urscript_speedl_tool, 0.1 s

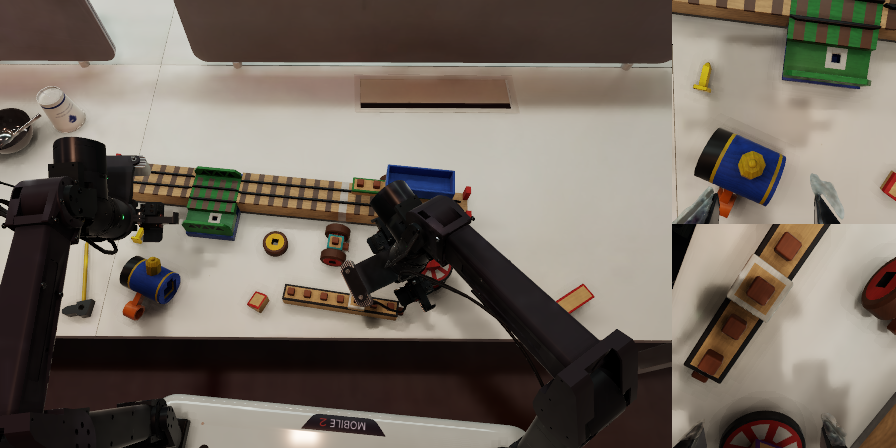R 94 765 269, -16 99 4, -44 -11 89, 51. L -325 677 323, 0 94 34, 100 0 -1, 47. Camera 878, 0 90 44, 100 0 0

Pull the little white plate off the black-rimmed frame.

speedl(in_tool([0.046, -0.023, 0.027, -0.03, 0.08, 0.69]), a=5) # right
rq_move(105) # right
speedl(in_tool([0.000, 0.000, 0.000, 0.00, 0.00, 0.00]), a=5) # left
rq_move(117) # left
